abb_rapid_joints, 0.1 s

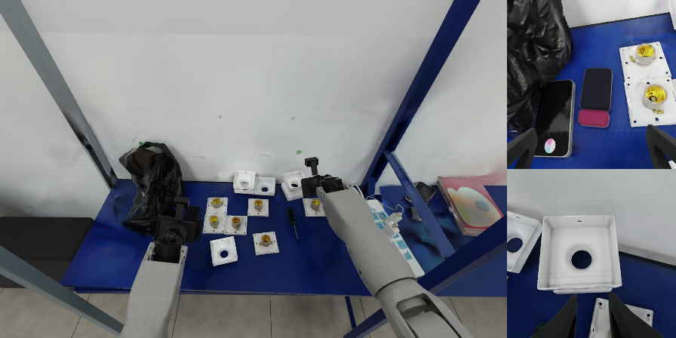R joints -28 -9 21 58 -15 -37 4, 794 -137 116, 68 19 -71, 27 -96 0, 26. L joints -5 9 0 -97 -1 41 -1, 600 301 143, 78 11 -61, 0 -98 -18, 89. Torso joints -170. Base. Camera 158 62 870, 69 1 -73, 2 -100 1
T_ROB_R: MoveAbsJ [-28.3,-9.4,21.3,57.5,-15.1,-37.2,3.6], vmax, fine, tool0;
T_ROB_R: g_MoveTo 25.7;
T_ROB_L: MoveAbsJ [-5.2,9.5,0.1,-97.3,-0.6,40.8,-0.9], vmax, fine, tool0;
T_ROB_L: g_MoveTo 88.9;
Set_torso [-170.0];
Set_base [0.0,0.0,0.0];

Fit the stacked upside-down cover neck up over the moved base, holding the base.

T_ROB_R: MoveAbsJ [-29.6,-9.6,21.4,55.7,-15.1,-36.9,4.5], vmax, fine, tool0;
T_ROB_R: g_MoveTo 25.5;
Set_base [-0.1,0.0,0.0];
